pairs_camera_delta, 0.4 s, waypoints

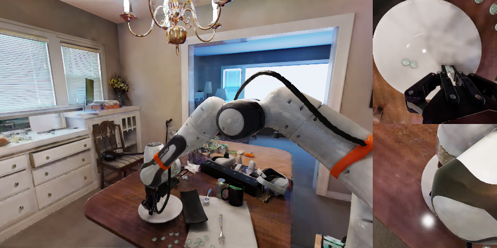R -165 421 873, -7 97 24, -47 18 -86, 18. Camera 621, 0 -98 -20

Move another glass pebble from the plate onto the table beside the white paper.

position x=+85 y=-23 z=-94 rotation rx=-0.5 ry=+0.0 rz=-0.5 grip=-17
